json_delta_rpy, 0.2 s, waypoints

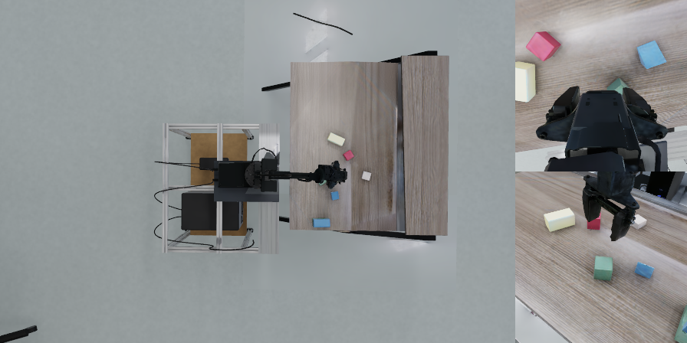R 266 4 84, -1 1 -100, -23 -97 -1, 50. Camera 55 17 1978, -3 0 -100, 100 1 -3

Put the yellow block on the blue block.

{"arm": {"position": {"x": 6.3, "y": 30.9, "z": -2.4}, "rotation": {"roll": -0.1, "pitch": 0.1, "yaw": -1.6}, "grip": 1.00}}
